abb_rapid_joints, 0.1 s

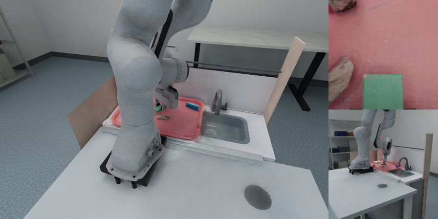R joints -49 22 29 -166 -62 169 -60, 251 12 37, -17 8 -98, 56 83 -3, 28. Camera -404 -233 541, 76 26 -60, 32 -95 0
MoveAbsJ [-48.8,22.4,29.0,-165.9,-61.7,168.9,-59.6], vmax, fine, tool0;
g_MoveTo 28.4;

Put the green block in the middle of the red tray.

MoveAbsJ [-47.5,26.7,27.2,-163.2,-63.4,169.4,-59.4], vmax, fine, tool0;
g_MoveTo 23.9;
